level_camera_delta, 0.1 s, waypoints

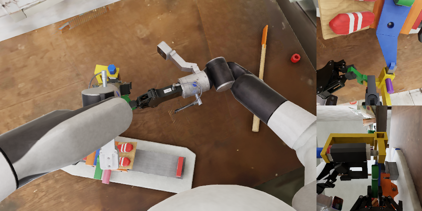R -65 863 255, -94 -1 -34, 0 100 -3, 11. L -113 797 287, -3 86 50, -100 -1 -4, 24. Camera 979, 0 96 28, 100 0 0

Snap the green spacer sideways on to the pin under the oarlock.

R499499502500500500489 L501500501501499500497
